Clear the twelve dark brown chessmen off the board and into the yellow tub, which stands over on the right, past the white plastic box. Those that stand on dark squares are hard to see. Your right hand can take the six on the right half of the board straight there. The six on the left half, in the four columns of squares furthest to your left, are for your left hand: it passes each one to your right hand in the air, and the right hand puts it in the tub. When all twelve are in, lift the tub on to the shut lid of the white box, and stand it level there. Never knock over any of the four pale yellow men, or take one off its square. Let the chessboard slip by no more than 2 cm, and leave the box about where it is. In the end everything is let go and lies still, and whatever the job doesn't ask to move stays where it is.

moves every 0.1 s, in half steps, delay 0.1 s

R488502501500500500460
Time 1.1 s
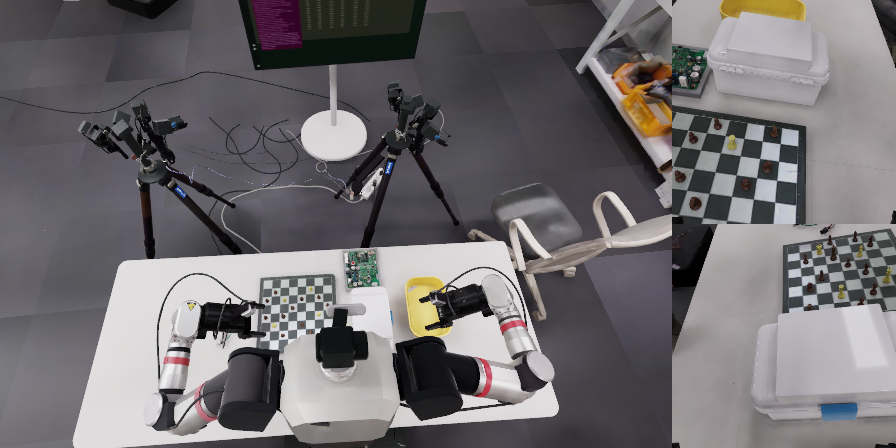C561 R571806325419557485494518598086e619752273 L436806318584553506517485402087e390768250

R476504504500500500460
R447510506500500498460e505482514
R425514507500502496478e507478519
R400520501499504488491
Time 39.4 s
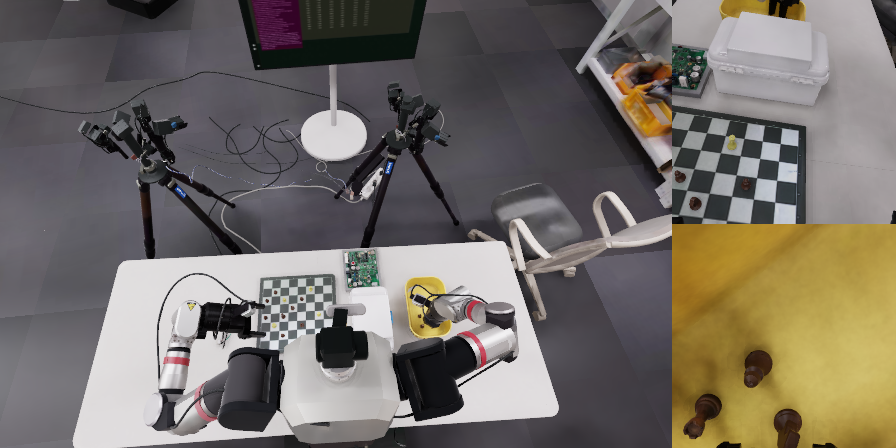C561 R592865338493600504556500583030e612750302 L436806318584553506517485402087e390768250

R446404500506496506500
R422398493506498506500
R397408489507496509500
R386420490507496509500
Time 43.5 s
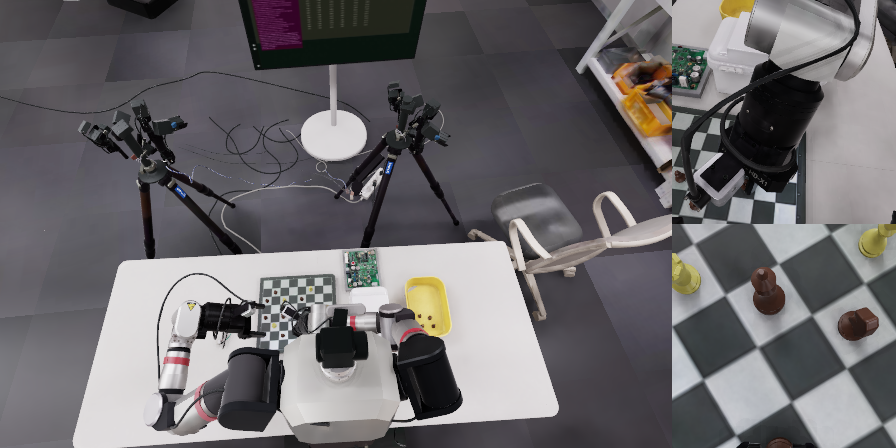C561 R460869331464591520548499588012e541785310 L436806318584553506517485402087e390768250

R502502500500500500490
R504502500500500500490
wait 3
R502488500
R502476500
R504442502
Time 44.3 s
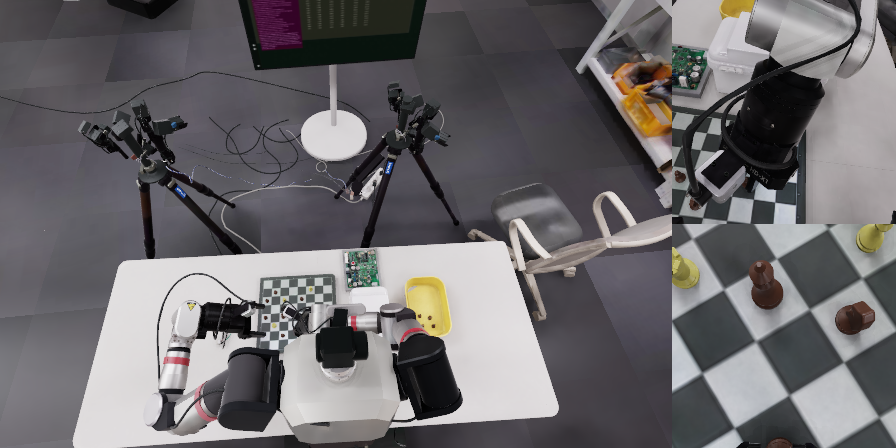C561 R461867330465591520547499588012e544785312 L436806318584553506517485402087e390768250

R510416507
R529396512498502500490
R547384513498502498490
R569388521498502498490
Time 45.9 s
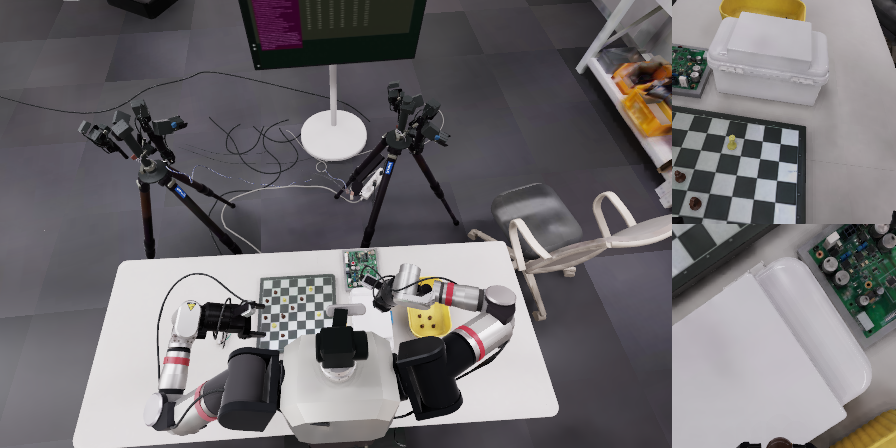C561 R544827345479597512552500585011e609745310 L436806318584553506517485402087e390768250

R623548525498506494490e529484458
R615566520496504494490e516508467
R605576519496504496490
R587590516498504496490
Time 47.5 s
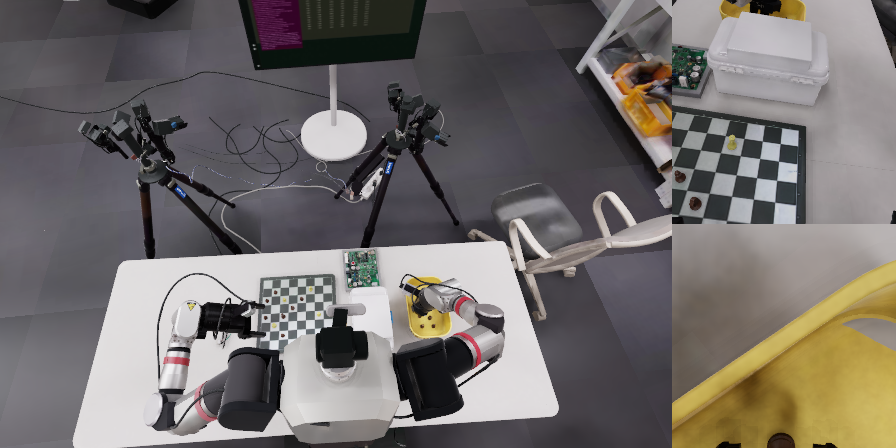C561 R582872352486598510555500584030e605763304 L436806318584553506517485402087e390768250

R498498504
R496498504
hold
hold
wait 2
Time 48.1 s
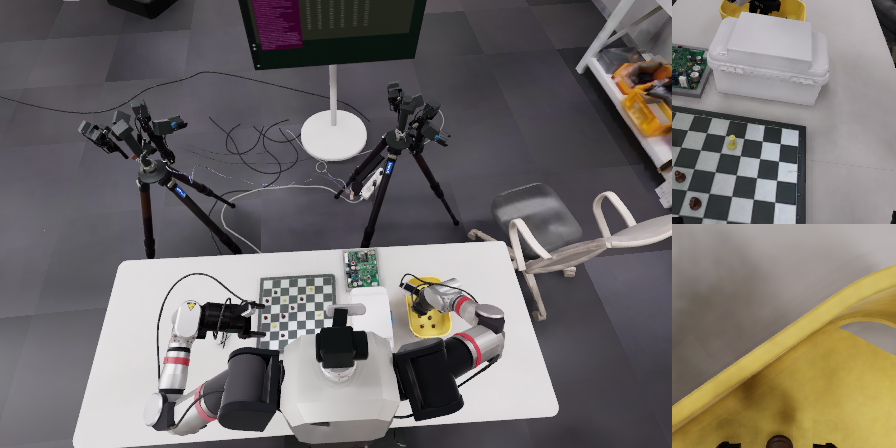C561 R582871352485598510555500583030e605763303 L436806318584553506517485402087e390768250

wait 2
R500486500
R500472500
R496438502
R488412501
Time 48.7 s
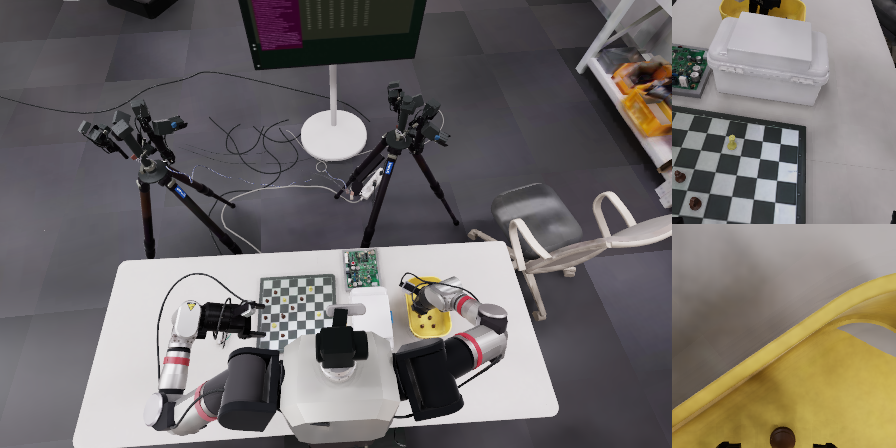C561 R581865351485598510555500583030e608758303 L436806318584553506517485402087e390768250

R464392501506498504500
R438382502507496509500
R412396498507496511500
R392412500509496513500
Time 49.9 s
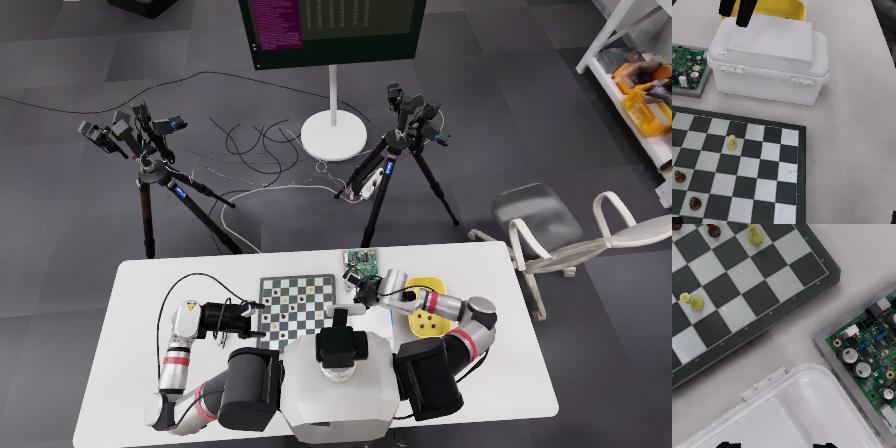C561 R511834350460588524550500586030e594769310 L436806318584553506517485402087e390768250

R364540500507496513500
R366548501507496511500
R373556505505498510500
R381562508505498510500
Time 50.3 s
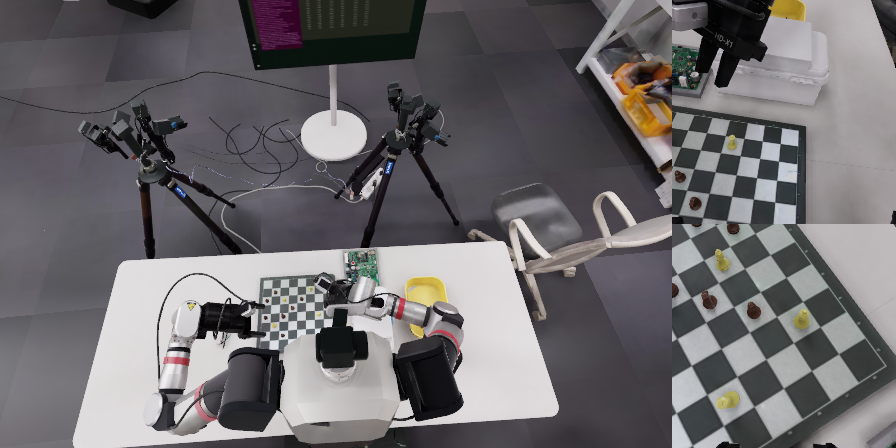C561 R482844351451583527549500587030e572783310 L436806318584553506517485402087e390768250

R407560512504498506500e405528489
R429556511e416516492
R459540513
R477526510
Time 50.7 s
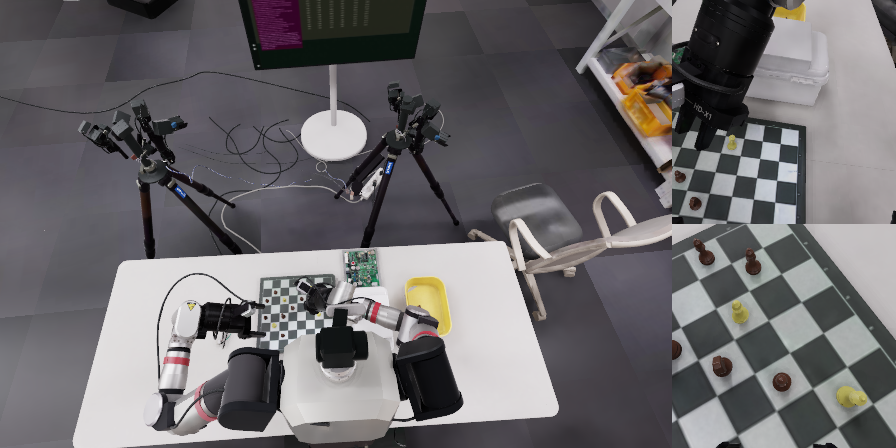C561 R467855353449581528548500588030e556787309 L436806318584553506517485402087e390768250

R492514505
R496502500
hold
hold
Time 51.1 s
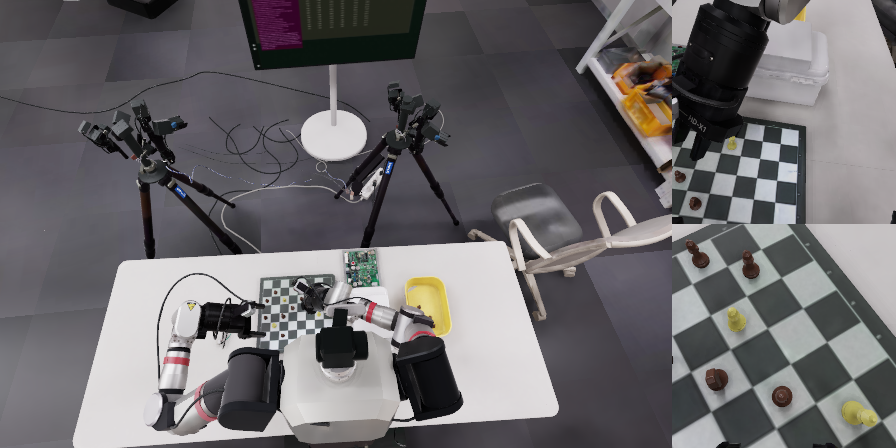C561 R466857354449581528548500588030e552787309 L436806318584553506517485402087e390768250

R494506504
R492510505
R485522507
R479532511
R477534510
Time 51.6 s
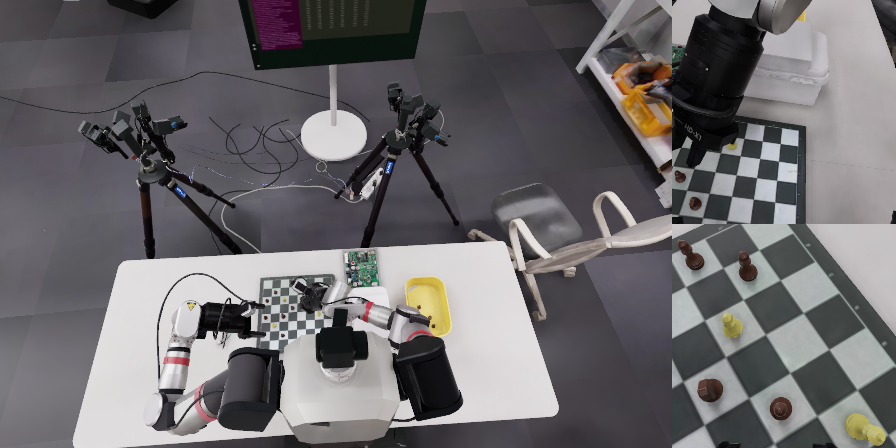C561 R463862356449581528548500588030e548786310 L436806318584553506517485402087e390768250

R479530511
R485524509e465484516
R487520507e471484516
R493512508
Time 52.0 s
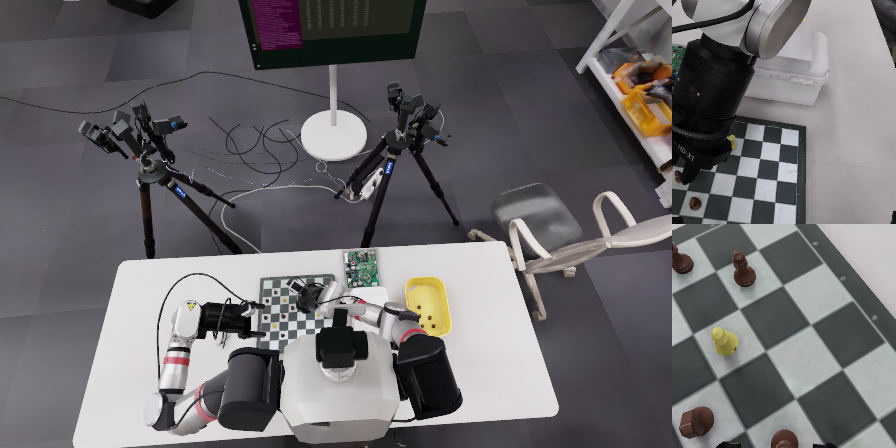C561 R459867358449581528548500588030e540784311 L436806318584553506517485402087e390768250

R494506504
R498504504500500500470
R500502502500500500470
R500500500502500500485
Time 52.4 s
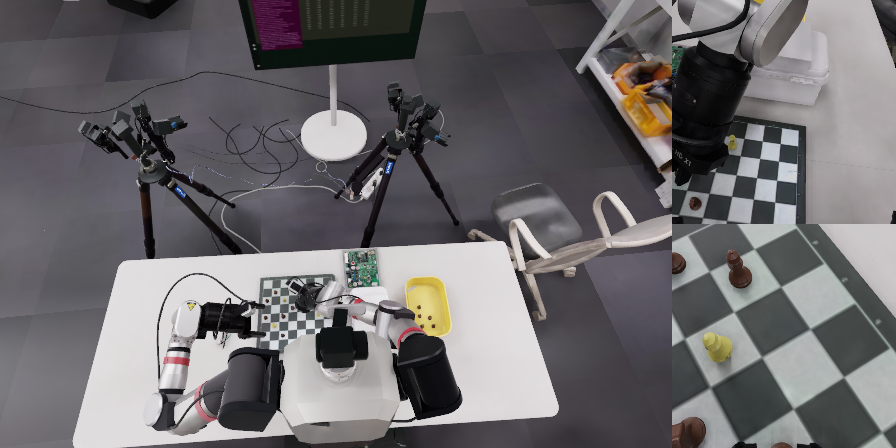C561 R458868358449581528548500588011e537783312 L436806318584553506517485402087e390768250

R500500500502498500490
R502502500500498500490e501496508
R504502502500500500490
hold
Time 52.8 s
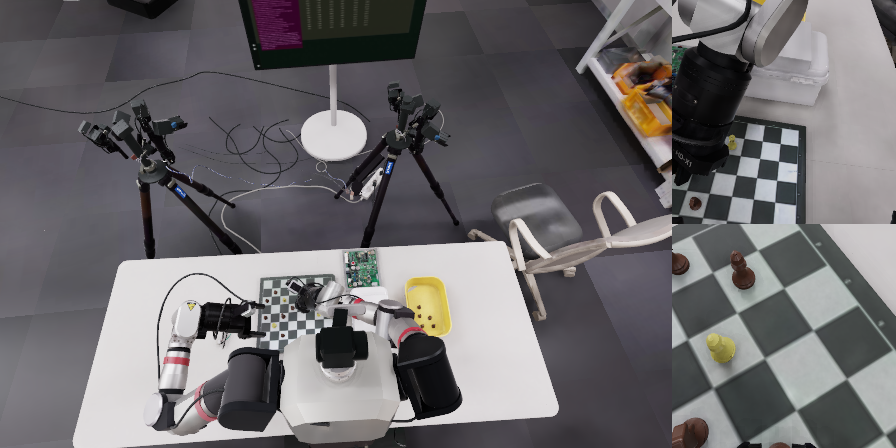C561 R458868358448581528548500588011e538783313 L436806318584553506517485402087e390768250

hold
hold
hold
R500486500 L500500500500500500460
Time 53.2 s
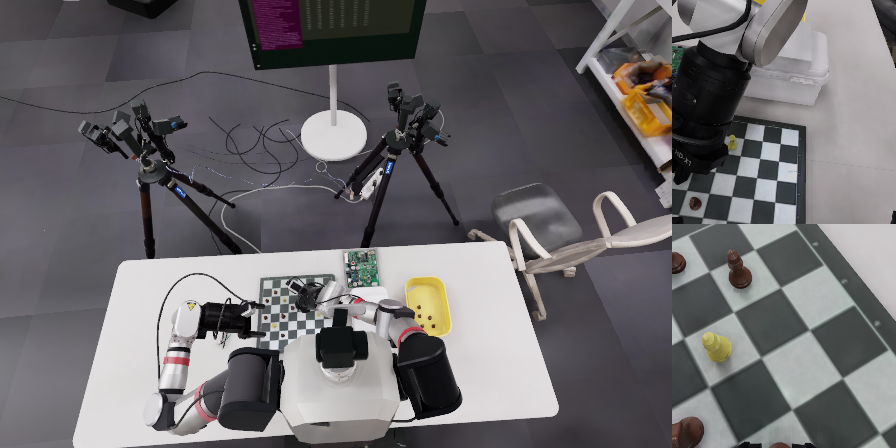C561 R458868358448581528547499588011e539783313 L436806318584553506517485402087e389767250

R500472500 L500500500500500500460
R508440501 L500500500500500500460e480472501
R518414499498502498490 L500500500500500500478e474462502
R544396501496502496490 L498504496498500502490
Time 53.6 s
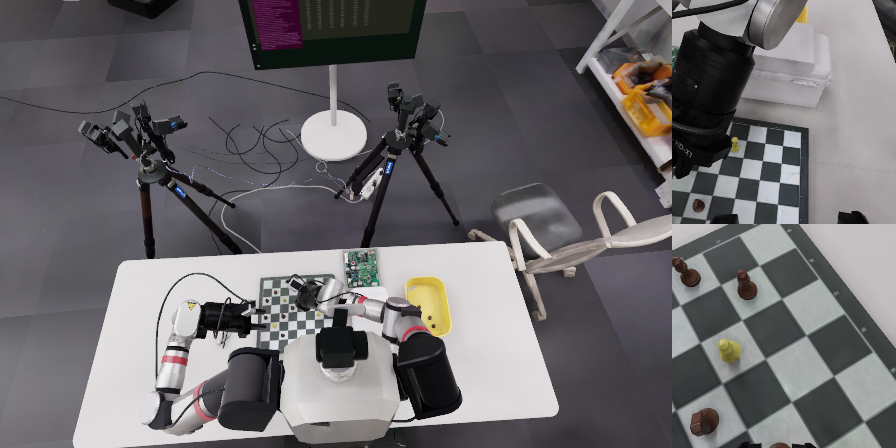C561 R461856358450582528548500588011e548782316 L436806318584553506517486402032e388765250

R562386498496500494490
R588396498497502490490 Le478462504
R600404497495502490490 Le471452508
R616424498493502489490 L498502496
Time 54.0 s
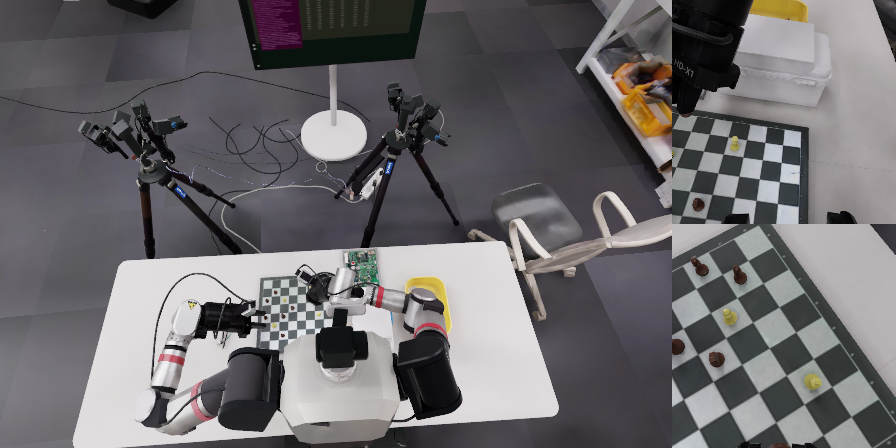C561 R479835356456587524549500587011e567776321 L436806318584553507517486402030e385761251

R622436499495502490490
R631454495493502487490e597462483 L502504502e479464513
R635466493493502487490e596458475 L502506506500500502500e477458516
R637478494493504487490 L504518506499504512500
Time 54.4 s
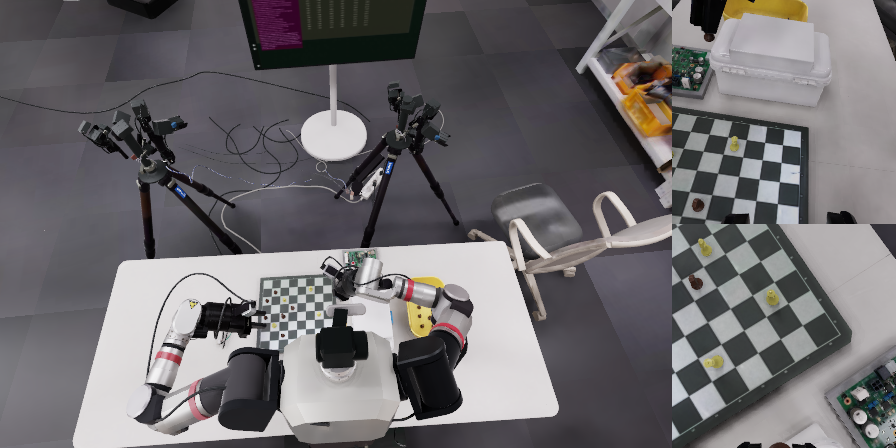C561 R506824355464591520550500586011e587766319 L436807318584554506517485402030e383757252

R639486494493504487490 L505522514501504518500
R639498494493504487490 L511532519500504522500
R641506494493504487490 L512542525502506526500
R639518492491504487490 L516550529502508532500e490486557
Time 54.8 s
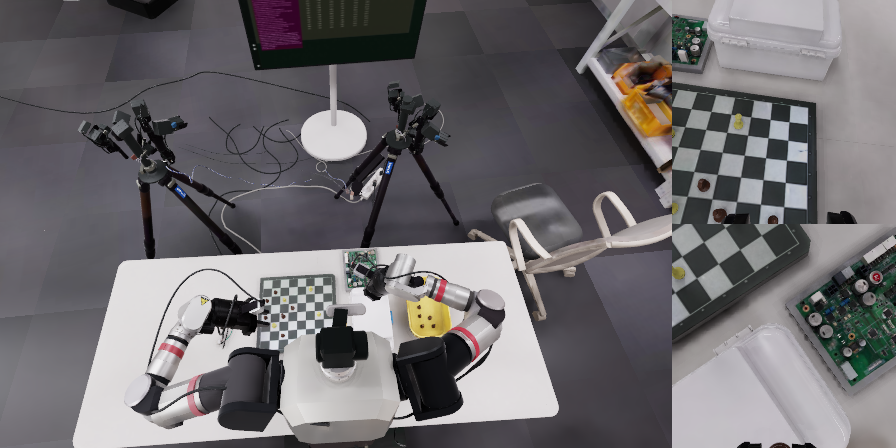C561 R536824354473595516552500586011e605754311 L438814322574567504516488402030e381755259

R639526492491504485490 L518556535501508536500e495494568
R637540494493504485490 L520560535501510536500
R633548493493504487490e527482458 L522560536504510534500
R627564491491504489490e516502465 L522560536504508534500
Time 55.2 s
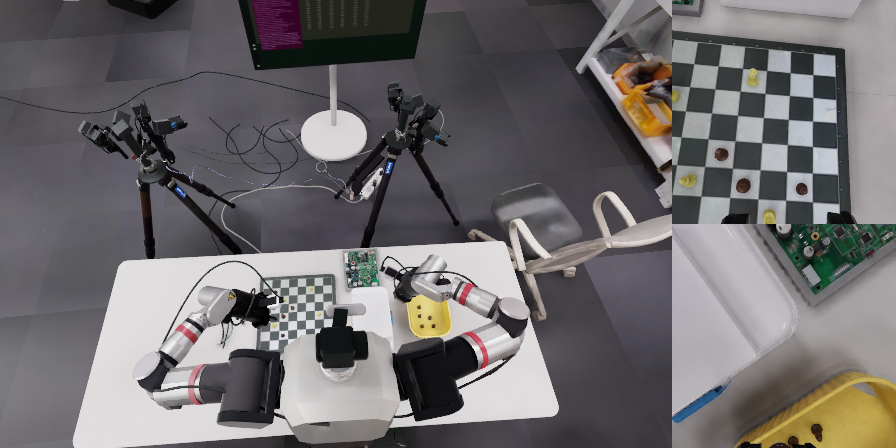C561 R565831352484598511553500585011e613747303 L442827330553585501513494401030e383758273

R619574492493506489490 L520562535502508534500
R605590491493504489490 L520562535500510534500
R589604490493504491490 L520562533500510534500
R563604490494504494490 L518560531502508532500
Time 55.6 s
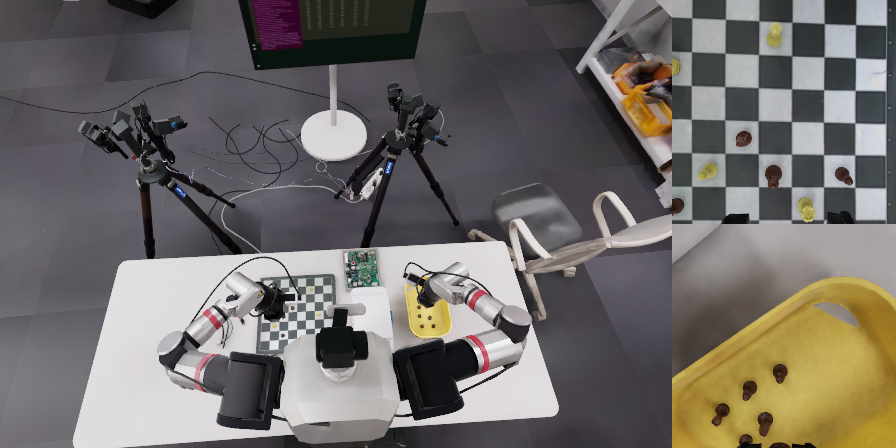C561 R587850352491599507554499584011e613752299 L446840339528596500509497400030e392767287

R543600493 L514558529500508532500
R522582498 L510552523500508528500e544506559
R508564499 L509544519500508524500e536498555
R500544502 L499536514499506520500
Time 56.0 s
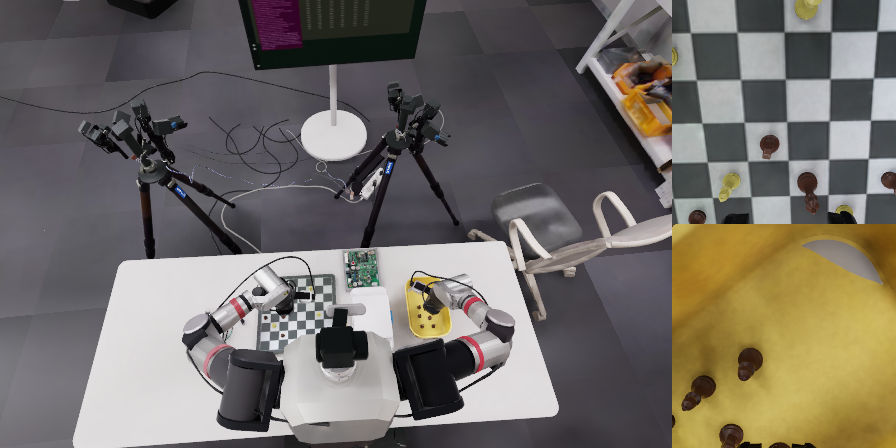C561 R594867351493600505555500584011e608762299 L450850345506600500505500400030e403772298

R498530500 L497530508499504514500
R498514504500500500520 L494524504499504508500
R498504502500500500520 L494518500e499484518
R498500502500500500515 L490510497e491480513
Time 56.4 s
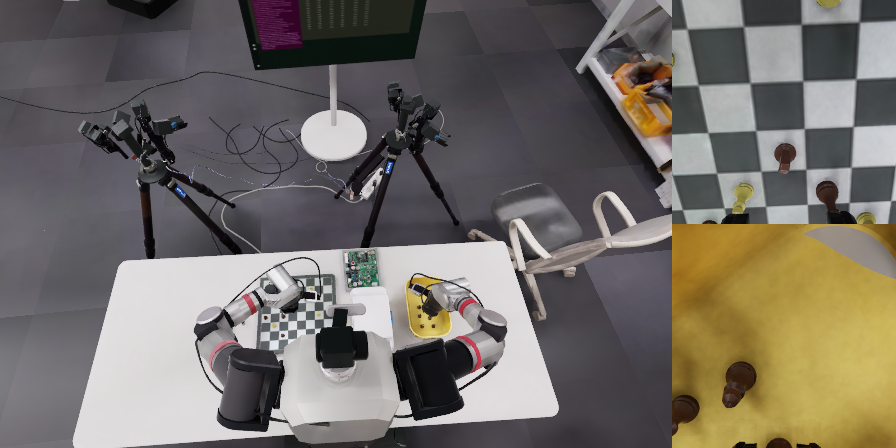C561 R594871351493600505555500583028e605766300 L452854347500600500503500400030e408772303

L482506497
L484506493
L486506493
L486506493
L486506493
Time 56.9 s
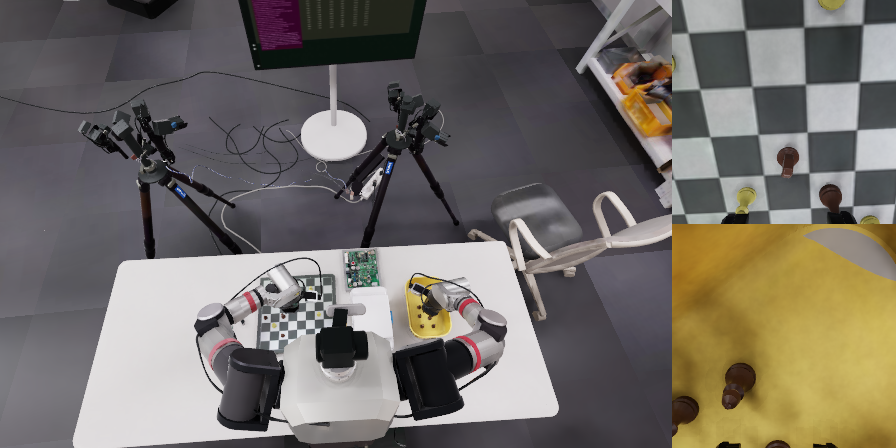C561 R594871351493600505555500584030e605766300 L451855347500600500503500400030e408771305

L492504495
L494504496
L496502498
hold
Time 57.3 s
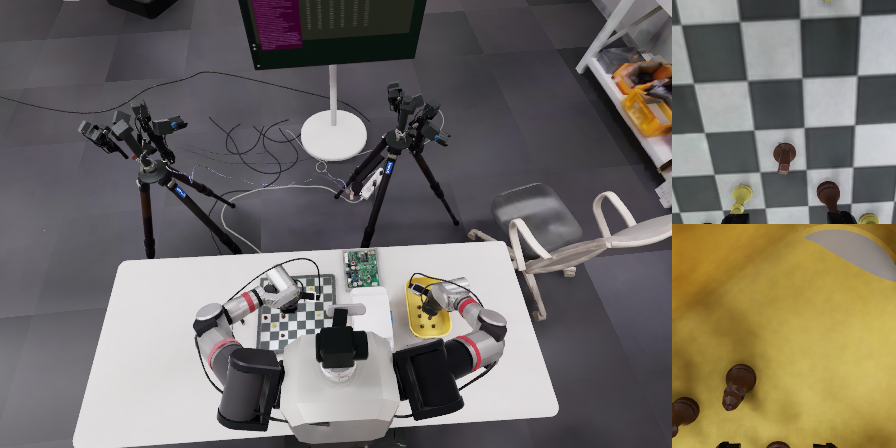C561 R594871351493600505555500584030e605766300 L450855347500600500502500400030e407771305

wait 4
R500488500 L500508500
R500476500 L500514500
R500448500504496506500 L502530500
R496426500505494512500 L502542500
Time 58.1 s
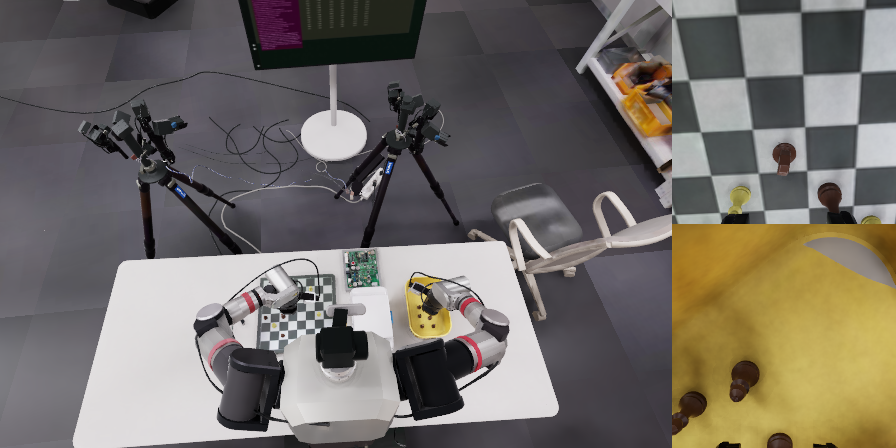C561 R593865351490599506554500584030e609761298 L450858347500600500502500400030e408771304

R490410499512488527500 L502542498e516508505
R480404497517480539500 L502538498e516508505
R480422497521480546500 L504528502
R476442496523478550500 L504524500
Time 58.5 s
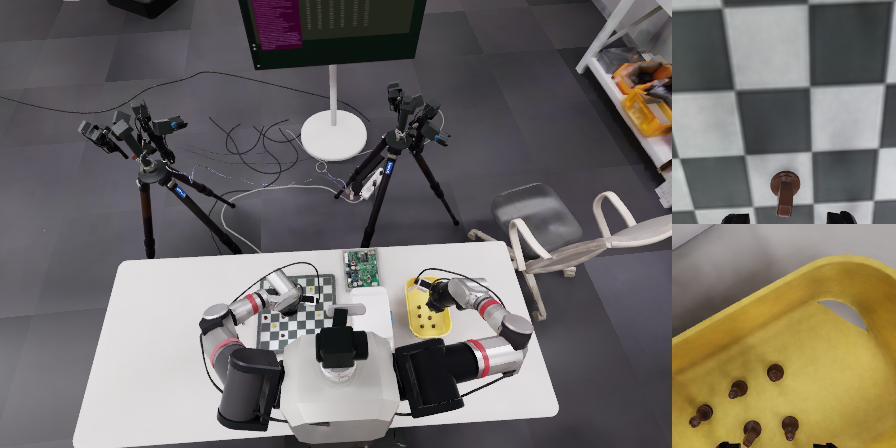C561 R588847351462592514541503591030e615753292 L450866347500600500503500400030e411774305

R480464495519482545500 L502516498
R480476499517484541500 L502510498
R482486499514488535500 L504506500500500500470
R488492501510490527500 L504504498500500500470
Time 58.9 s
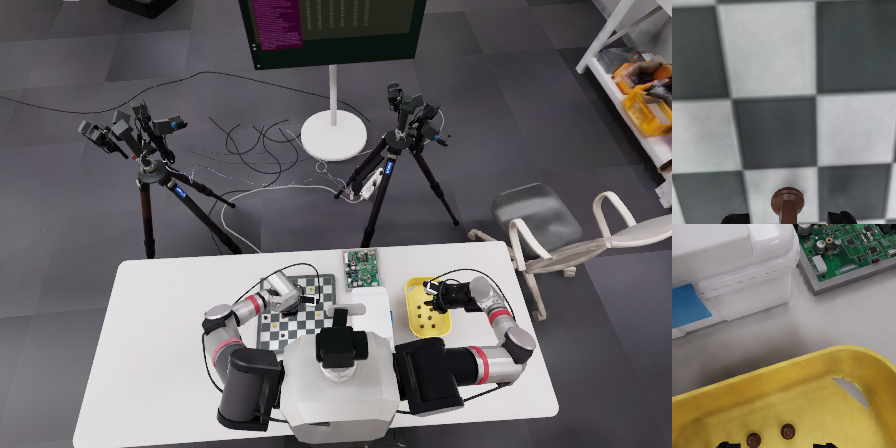C561 R584841349434574517527502596030e615758287 L450869347500600500503500400015e412775305

R490494503509494517500 L504502500500500500485
R494496506505498510500 L504500500500500500490
L504500498500500500490
R500496504 L504500498500500500490
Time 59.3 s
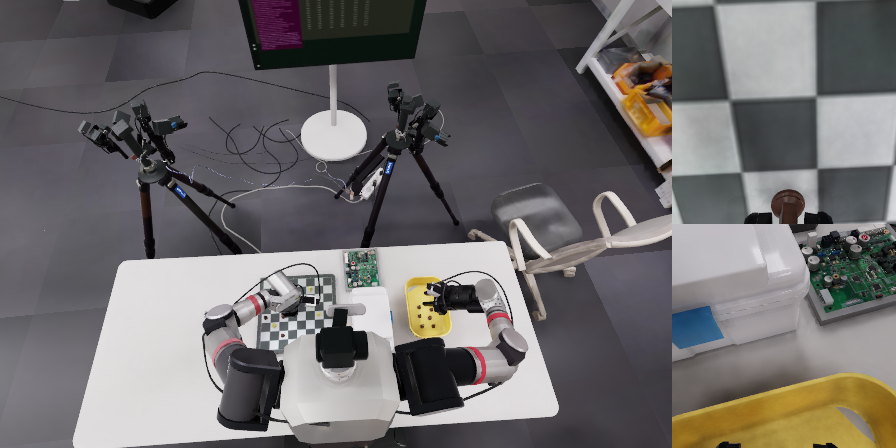C561 R582841349428567517523500597030e612763288 L450869347499600500503500400011e413775305

R500496502
hold
hold
hold
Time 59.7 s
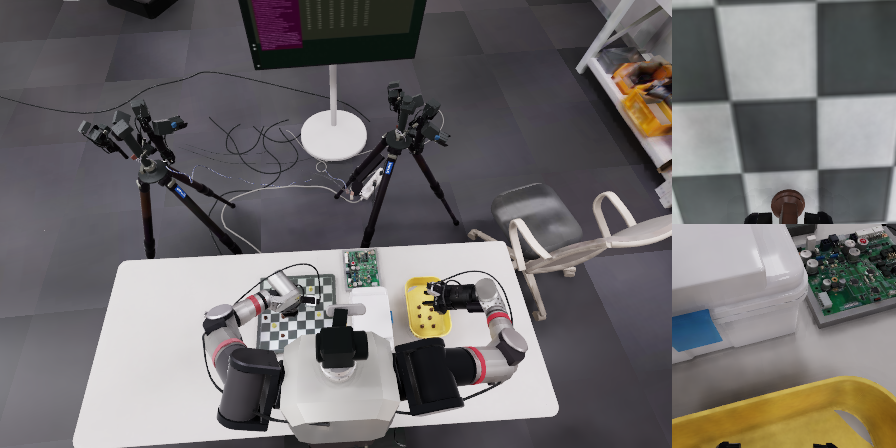C561 R582840350428567517523500597030e612763288 L450869347499600500503500400011e413775305

hold
hold
R500492500 L500488500
R500486500 L500474500
R496468500500498502500 L504442502501500486490
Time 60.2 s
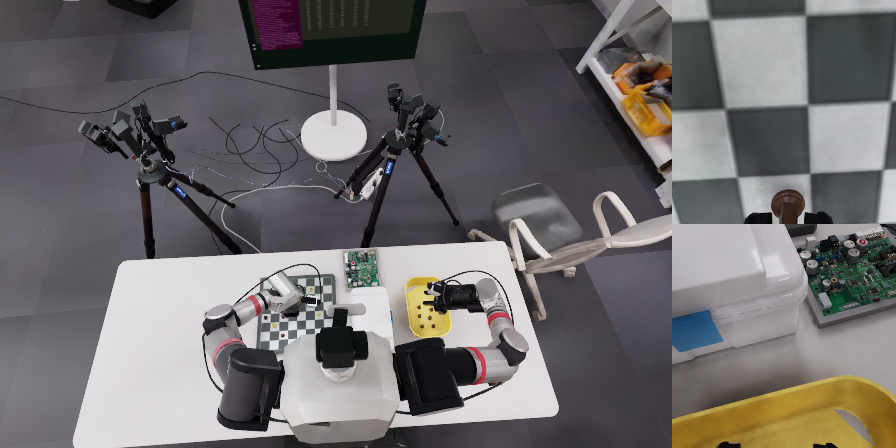C561 R582839350428567517523500597030e613761287 L451867346500600499503499400011e410773304

R494454498502498504500 L514416503502500472490
R485438491503496514500 L526408500501502456490
R477428484502494524500 L542406495500502444490
R459434479506492532500 L546414495500500440490
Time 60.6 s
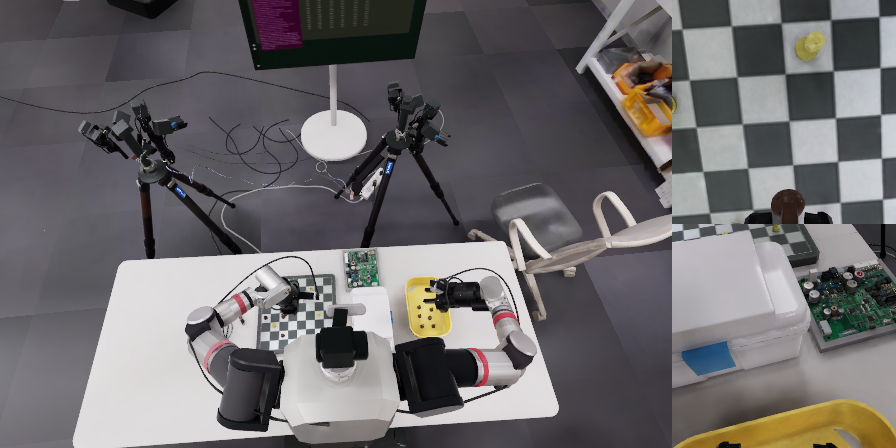C561 R579826348420558516521501598030e615759284 L458848345531595498501498400011e400768299

R446446474507492539500 L555424494500502438490
R430464469505490542500 L559432492500500438490
R424476469505490542500 L561438492500500436490
R416488474505492540500 L569446491498500436490
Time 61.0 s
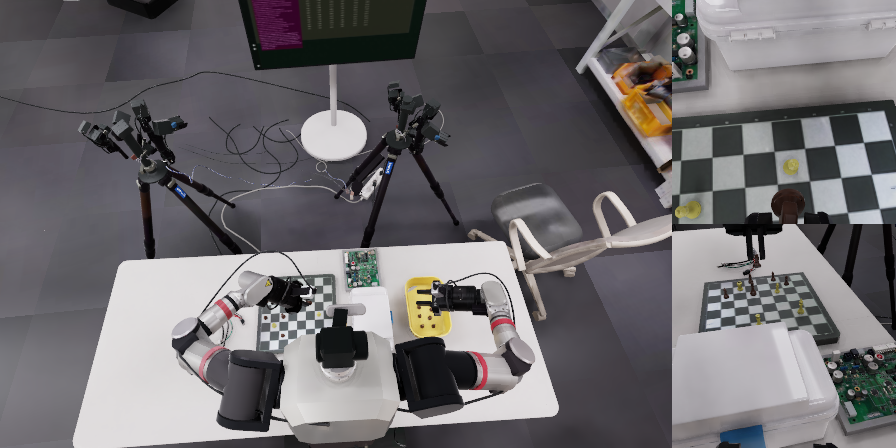C561 R565817342406531512513501599030e613764281 L472832342572569497497499400011e397770292

R411496476505492538500e470544504 L575452491498500438490
R405500479506492532500e469538510 L583456490498500438490
R403504481504492528500 L589458490496500438490
R411502488502494522500 L597464491498500442490
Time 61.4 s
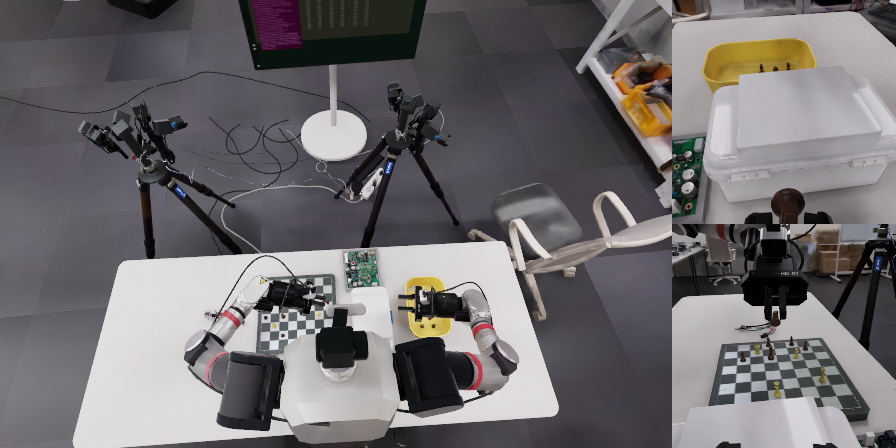C561 R546817337401507508508500600030e606773281 L490822339596528495495499400011e407781287

R420502494501496514500 L603470491500500448490
R436500498502496506500 L595480493498500466490
R446500498 L582488498499500482490
R464500499 L556494500501500492490
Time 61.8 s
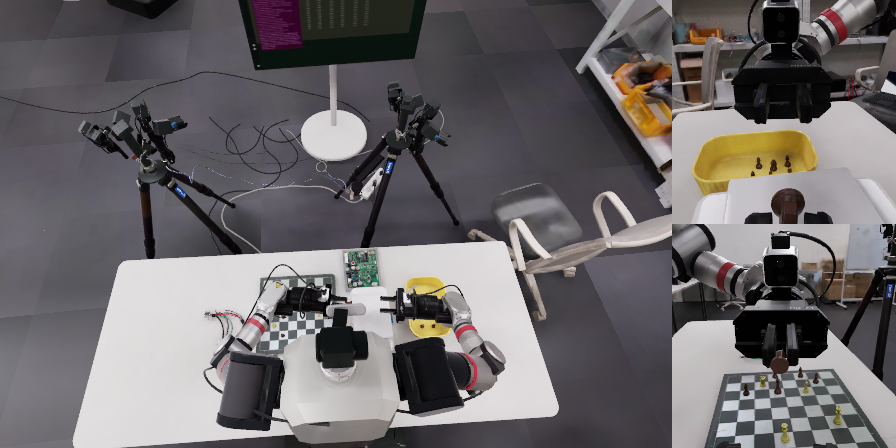C561 R533817337400500507507500600030e601778282 L510818337600501494494500400011e422790287

R476500498e503496508 L536498499
R488500499e505492508 L514500501
R496498498 L504498502
hold
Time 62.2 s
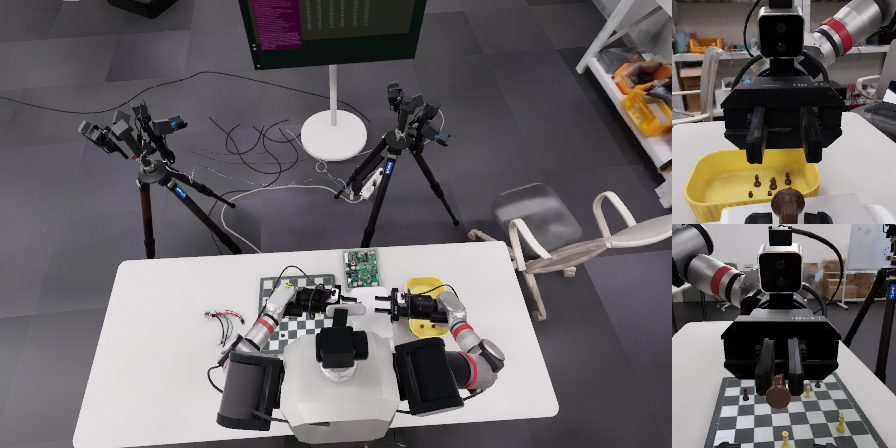C561 R530817337400500506506500600030e601778283 L515817337600500494494500400011e426791287

hold
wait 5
R488500501
R478500502
R460498501
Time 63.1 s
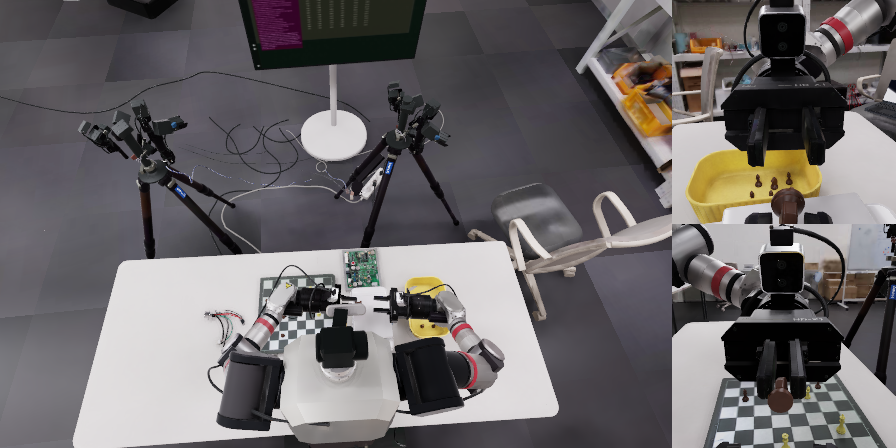C561 R528817337400500506506500600030e601778283 L515817337600500494494500400011e426791288

R448498500
R454498501
R462500499
R474500500
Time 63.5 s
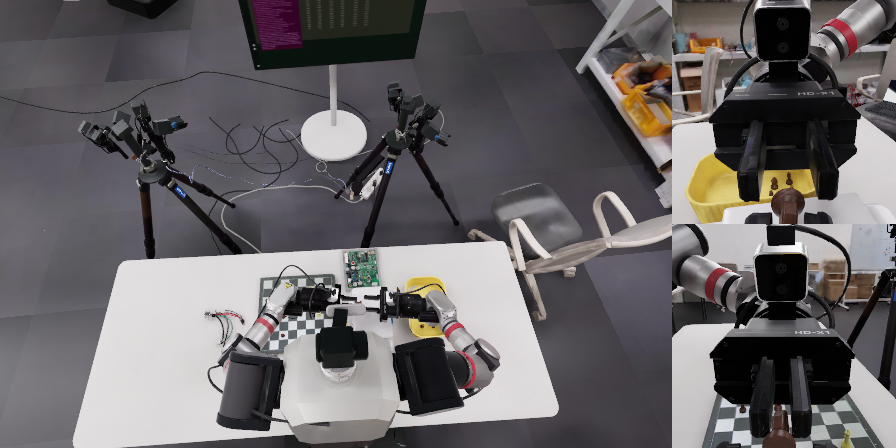C561 R519817338400500506506500600030e599780283 L515817337600500494494500400011e426791288

R484500499
R492502499500500500470
R496502500500500500470
R498500500500500500485
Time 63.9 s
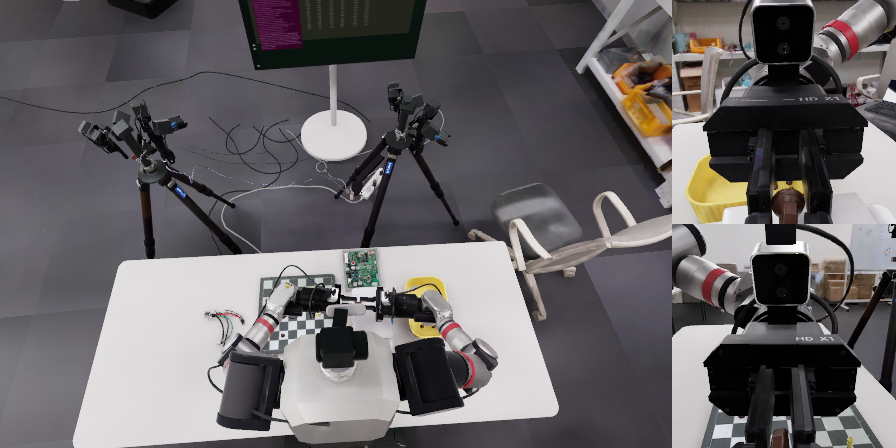C561 R517817338400500506506500600016e598781283 L515817337600500494494500400011e426791288

R498500500500500500486
R498500500500500500486
R498500498
R500500498 L500500500500500500520
L500500500500500500520
L498500500500500500514
L496500500
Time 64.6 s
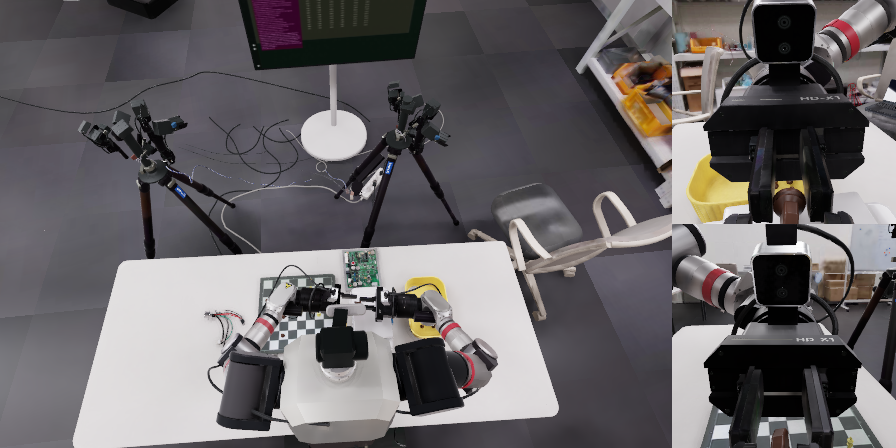C561 R517817338400500506506500600016e598781283 L515817338600500494494500400029e426791288

R512502499 L486500499
R524502500 L478500500
R556506506497502490490 L458502499500500506500
R580508510495504482490 L440502498499498512500
